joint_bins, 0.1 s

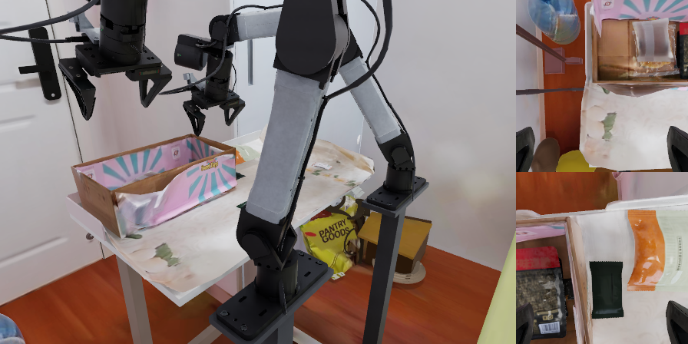R joints 33 123 117 -71 13 35, 414 -9 140, 31 -7 -95, -8 -100 5, 98. L joints 20 77 90 -79 9 19, 274 306 271, 43 0 -90, 0 -100 0, 98. Camera -276 573 401, 62 -68 -40, -74 -67 -1

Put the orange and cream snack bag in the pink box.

117 123 113 137 124 118 254 128 128 128 128 128 128 255
